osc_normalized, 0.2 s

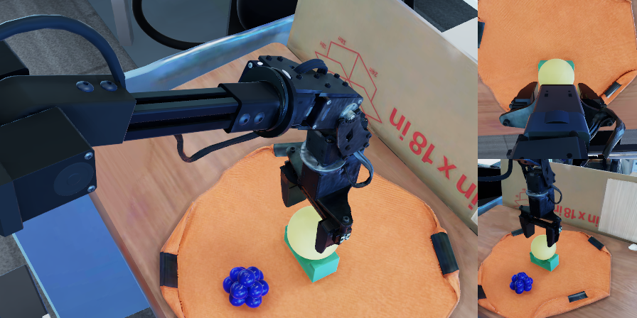R 301 27 86, -1 0 -100, -5 -100 0, 55. Camera 71 -219 580, 33 54 -78, 86 -52 0

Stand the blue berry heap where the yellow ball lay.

[-0.220, -0.012, -0.058, 0.003, -0.027, 0.008, -1.00]
